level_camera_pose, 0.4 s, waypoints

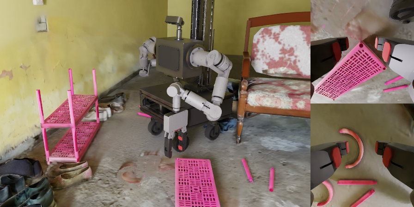R 289 939 2555, 26 96 6, 25 -1 -97, 106. L 132 924 1594, 0 100 0, 77 0 64, 106. Camera 1042, 0 34 94, 100 0 0
R572735889526596506525499403106 L533731648500600500577500564106

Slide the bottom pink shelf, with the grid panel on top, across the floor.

R571736888526596506526499404106 L533736648501600500577499563106
